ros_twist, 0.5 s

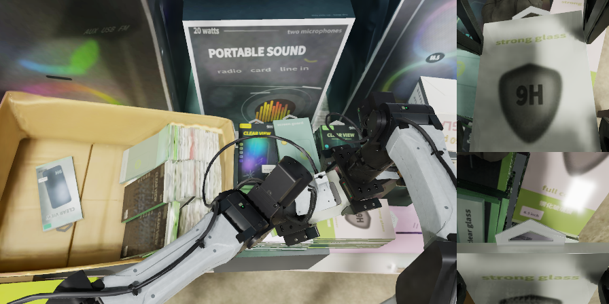R 290 -222 876, -7 22 -97, -97 -26 1, 96. L 264 -142 887, 31 -61 -73, -95 -26 -18, 98. Camera 48 23 1537, 47 -3 -88, -5 -100 0

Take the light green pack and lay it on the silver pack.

right_twist: {linear: {x: 0.000, y: -0.001, z: 0.000}, angular: {x: 0.00, y: -0.01, z: 0.00}}
right_gripper: {position: 0.083}
left_twist: {linear: {x: 0.010, y: 0.007, z: -0.009}, angular: {x: -0.01, y: 0.14, z: 0.00}}
left_gripper: {position: 0.098}
